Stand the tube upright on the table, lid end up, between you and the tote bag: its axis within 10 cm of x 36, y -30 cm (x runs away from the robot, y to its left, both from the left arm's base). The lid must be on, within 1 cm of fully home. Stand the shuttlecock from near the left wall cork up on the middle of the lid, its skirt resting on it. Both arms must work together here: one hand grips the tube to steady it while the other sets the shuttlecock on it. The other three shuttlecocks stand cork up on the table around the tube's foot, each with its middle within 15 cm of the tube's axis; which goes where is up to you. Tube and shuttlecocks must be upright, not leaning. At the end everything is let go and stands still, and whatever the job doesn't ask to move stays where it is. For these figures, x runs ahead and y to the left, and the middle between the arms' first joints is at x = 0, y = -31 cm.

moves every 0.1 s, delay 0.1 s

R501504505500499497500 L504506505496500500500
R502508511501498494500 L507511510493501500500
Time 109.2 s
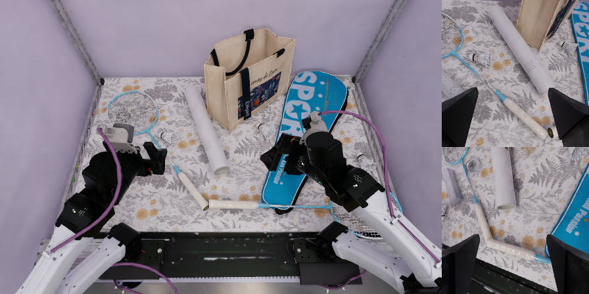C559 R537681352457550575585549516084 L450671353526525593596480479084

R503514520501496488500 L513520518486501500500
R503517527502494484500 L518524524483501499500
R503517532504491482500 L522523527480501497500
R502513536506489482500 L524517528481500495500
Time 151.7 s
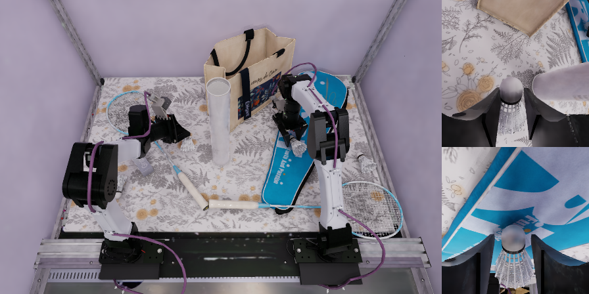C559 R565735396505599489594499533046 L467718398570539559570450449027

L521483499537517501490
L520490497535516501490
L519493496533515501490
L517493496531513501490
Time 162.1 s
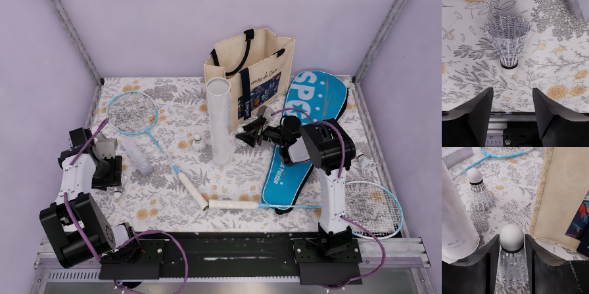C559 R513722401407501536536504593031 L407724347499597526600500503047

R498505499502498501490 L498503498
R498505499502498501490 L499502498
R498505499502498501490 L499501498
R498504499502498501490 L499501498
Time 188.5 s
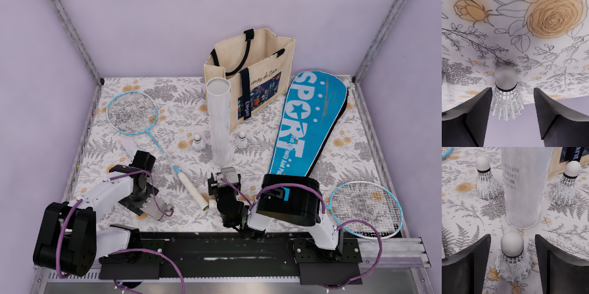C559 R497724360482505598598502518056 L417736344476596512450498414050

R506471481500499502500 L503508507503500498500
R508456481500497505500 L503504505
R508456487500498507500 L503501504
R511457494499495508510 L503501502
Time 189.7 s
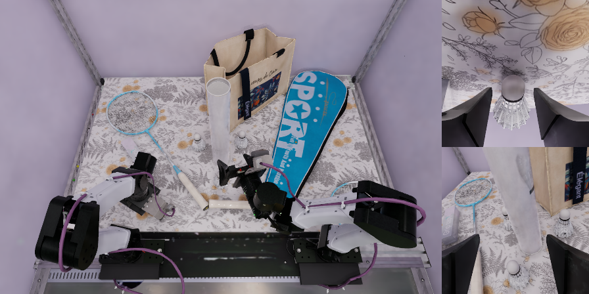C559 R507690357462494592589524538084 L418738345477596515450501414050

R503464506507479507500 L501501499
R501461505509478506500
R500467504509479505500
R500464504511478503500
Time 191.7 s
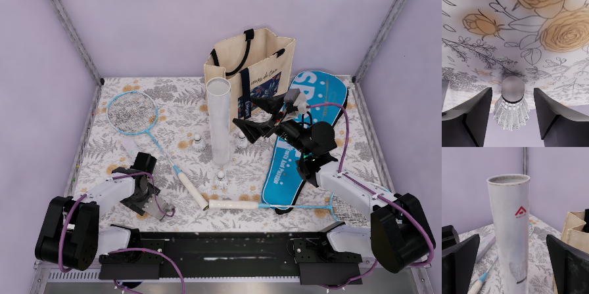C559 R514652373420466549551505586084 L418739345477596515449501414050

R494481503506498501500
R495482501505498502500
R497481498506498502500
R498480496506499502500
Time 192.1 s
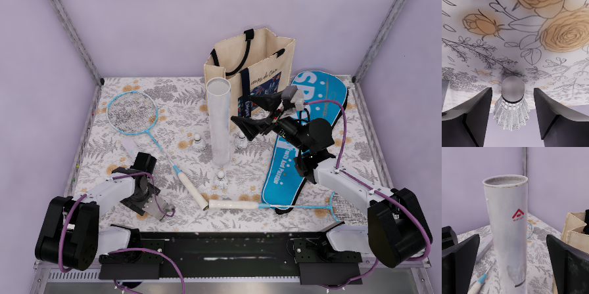C559 R512653375420467549551505586084 L418739345477596515449501414050

R499479496507499502500
R500479496506499502500
R501479497506499502500
R501479497506499502500
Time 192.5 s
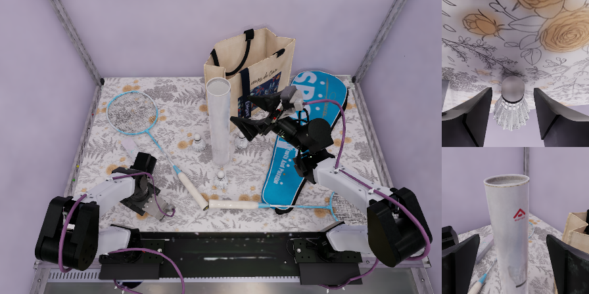C559 R512653375419467549550505586084 L418739345477596515449501414050

R501479497506499502500
R501479497506499502500
R501479497506499502500
R501482497506499502500
R501488497504499501500
R501494498
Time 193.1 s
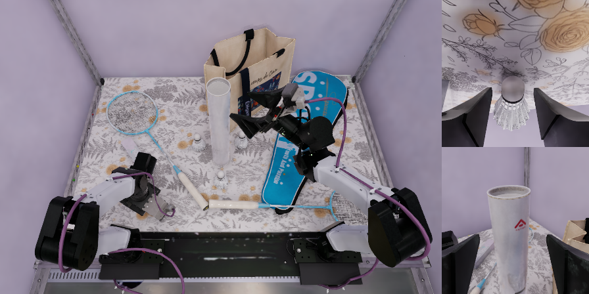C559 R512649374420463547550503587084 L418739345477596515449501414050

R501497499
R501497499
R502498499
R502498499
R502498499
R502498499
R502498499
R502498499
R501498499
hold
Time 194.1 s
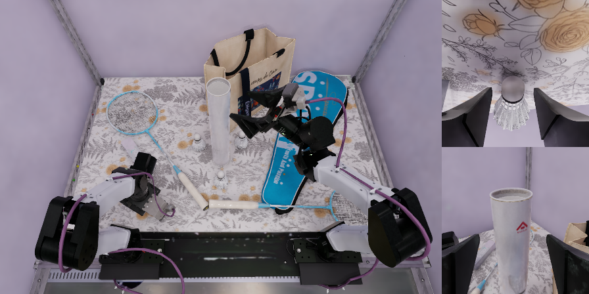C559 R512648374419463546549502587084 L418739345477596515449501414050

hold
hold
hold
R493500502 L500501500500500501460
R486500504 L500502500500500501460
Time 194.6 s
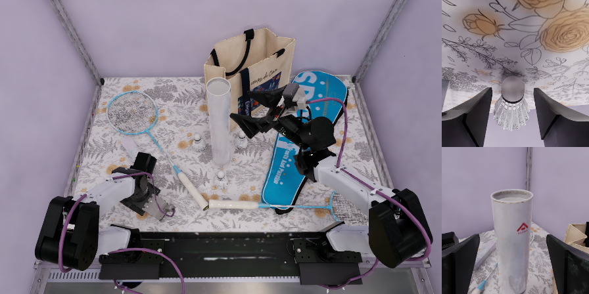C559 R512647374419463546549502587084 L418739345477596515449501414045

R477500510 L500502500500500500461
R469504516 L500502500499500500477
R468508521498503500500 L500502500499500500477
R470508523498504500500 L500502500499500500477
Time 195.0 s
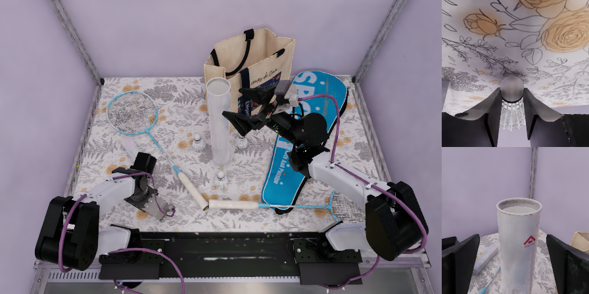C559 R505646375418462543546500589084 L418739345478596515449502414024

R476505520499504500500 L500495501
R479502518500504501500 L500488502
R484502515500504501500 L502476503500500499490
R487504513499504501500 L504464505
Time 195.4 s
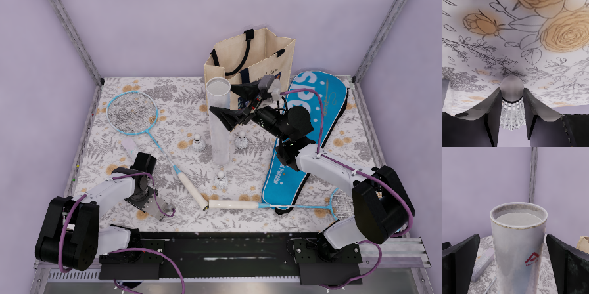C559 R497646379418462544547501588084 L418738345477596515449501414024

R491505510499503500500 L510454510502498494490
R495503507500503501500 L515452509501496489490
R497503505 L513465503498495490490
R497504505 L518468501498493486490
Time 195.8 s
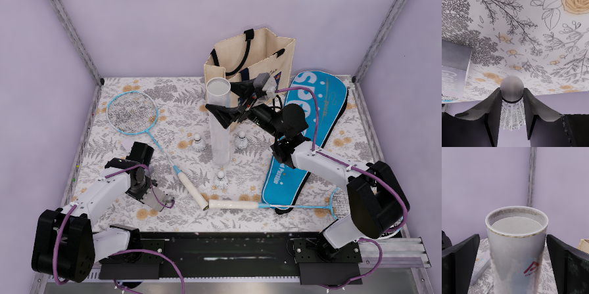C559 R495646381419462544548501588084 L421726350482596520449508414024

R496505504 L521468500497491483490
R496506504 L519471500498492484490
R496506504 L523467504500491481490
R496506504 L525467502499490479490
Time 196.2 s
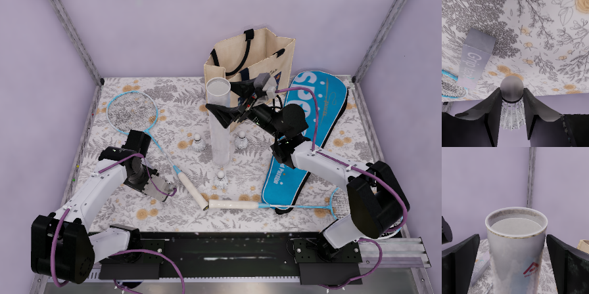C559 R495646381419462545548500588084 L426717352494598520454515412024

R497506504 L522471501499491481490
R497506504 L525466504500491479490
R497506504 L527467503499491477490
R498504503 L524470502498492480490
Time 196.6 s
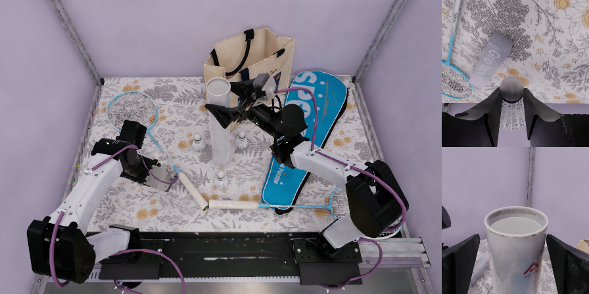C559 R495646381419462545549501587084 L432709354509597521463523410024

R498504503 L527466504498492478490
R498504503 L529466502497492477490
R498504503 L526470501497492479490
R498504502 L528466503497492478490
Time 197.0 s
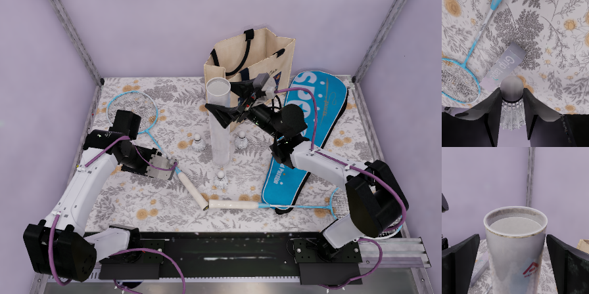C559 R495647381419462545549501587084 L438700356525594524472530409024

R498503502 L529464502497492476490
R498503502 L526465503497493478490
R498503502 L526461504498492477490
R499502502 L527459504497492476490
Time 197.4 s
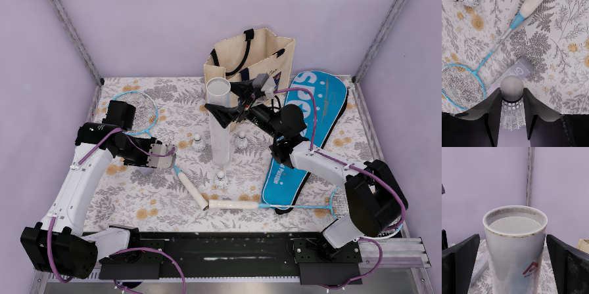C559 R495647382420462546549501587084 L444691357539588526483535408024

R499502501 L525461504497493478490
R499502501 L526457505497492477490
R499502501 L525456504497492476490
R499502501 L524457504497492477490
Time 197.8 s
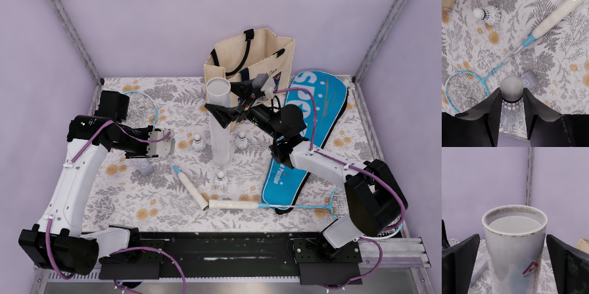C559 R495647382420462546549501587084 L450680358552581529494537407024

R499502501 L523454505497492476490
R499502501 L523452505497492476490
R499502501 L521453506497493477490
R499502501 L521450506497492477490
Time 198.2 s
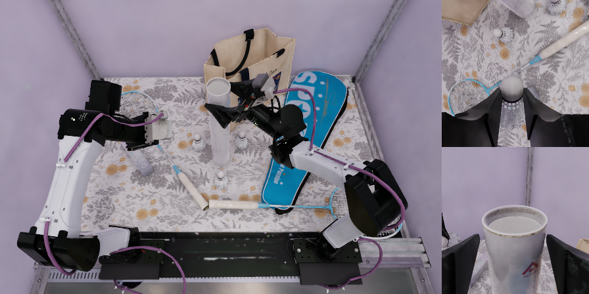C559 R495647382420462546549501587084 L455669360563570534508538408024

L520448507497492476490
L519449507497493477490
L518446508498493476490
L517444510498492476490
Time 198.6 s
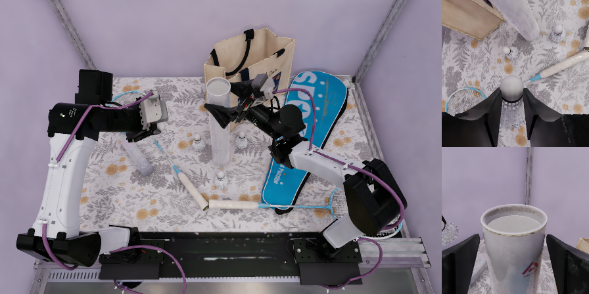C559 R495647382420462546550501587084 L459657361571560538521534408024

L517444510499493477490
L516442511499493477490
L515441511499493476490
L513443511499493477490
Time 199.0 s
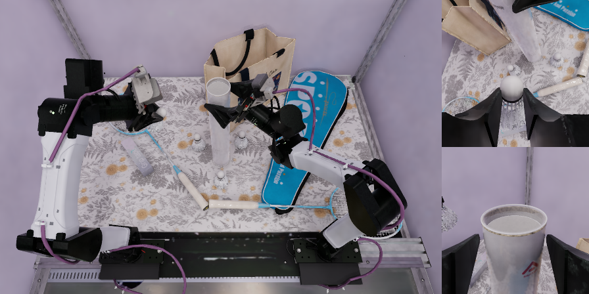C559 R495647382420462546550501587084 L462644363577547543534528410024

L513441509499494477490
L513439508499495477490
L513437508499495477490
L515437507499496477490
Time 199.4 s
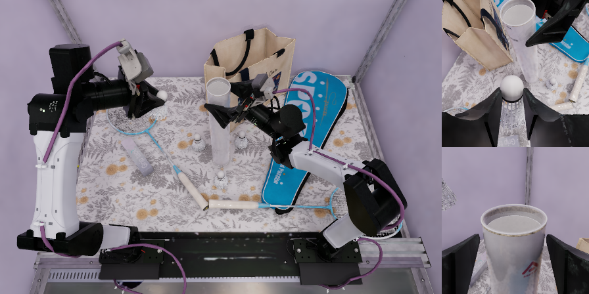C559 R495647382420462546550501587084 L465630365580534549545519413024

L517438506499498477490
L519438505499499477490
L516451503500500482490
L523456506500501484490
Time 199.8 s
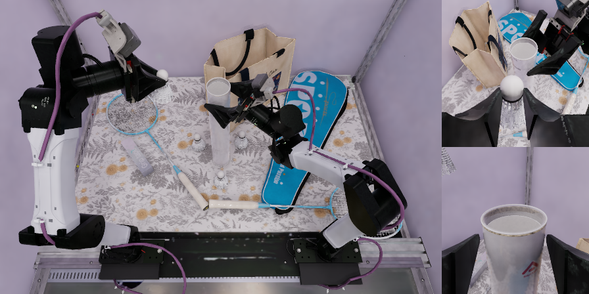C559 R495647382420462546550501587084 L468616368583520553552508415024

L529459510500502485490
L533458515501501485490
L536468523501499489490
L537479526502497492490
